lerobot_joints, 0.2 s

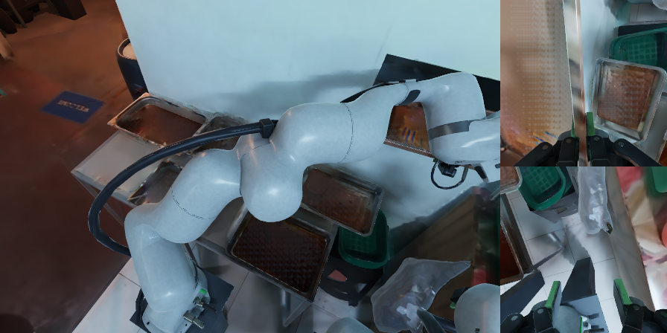R joints -16 -68 -26 -170 -20 114 -5, 225 -425 382, 22 0 -98, -25 -97 -6, 63. L joints -33 40 -27 -62 45 111 24, 599 -293 460, 50 4 -87, -86 -6 -50, 11. Camera -90 -27 1066, 53 28 -80, 46 -89 0
{"right_j1.pos": -15.8, "right_j2.pos": -68.4, "right_j3.pos": -26.5, "right_j4.pos": -170.1, "right_j5.pos": -20.4, "right_j6.pos": 114.4, "right_j7.pos": -4.8, "right_grip.pos": 70, "left_j1.pos": -32.7, "left_j2.pos": 39.6, "left_j3.pos": -27.4, "left_j4.pos": -61.6, "left_j5.pos": 45.2, "left_j6.pos": 110.9, "left_j7.pos": 24.4, "left_grip.pos": 12}

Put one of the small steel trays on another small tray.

{"right_j1.pos": -15.8, "right_j2.pos": -68.4, "right_j3.pos": -26.5, "right_j4.pos": -170.1, "right_j5.pos": -20.4, "right_j6.pos": 114.4, "right_j7.pos": -4.8, "right_grip.pos": 70, "left_j1.pos": -32.5, "left_j2.pos": 38.9, "left_j3.pos": -27.4, "left_j4.pos": -62.6, "left_j5.pos": 45.1, "left_j6.pos": 110.9, "left_j7.pos": 23.6, "left_grip.pos": 0}
